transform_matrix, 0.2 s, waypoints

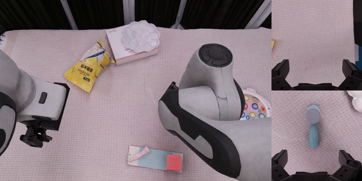R 467 -123 142, 0 1 -100, -50 -87 -1, 85. L 328 248 311, 0 0 -100, -100 2 0, 85. Camera 217 8 830, 39 6 -92, 11 -99 -2
right matrix: 0.868 -0.496 0.001 0.467 -0.496 -0.868 0.006 -0.123 -0.002 -0.006 -1.000 0.142; gripper: 0.085
left matrix: -0.020 -1.000 -0.001 0.328 -1.000 0.020 -0.002 0.248 0.002 0.000 -1.000 0.311; gripper: 0.085

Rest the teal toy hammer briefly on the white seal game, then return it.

right matrix: 0.868 -0.496 -0.001 0.468 -0.496 -0.868 0.006 -0.123 -0.004 -0.005 -1.000 0.140
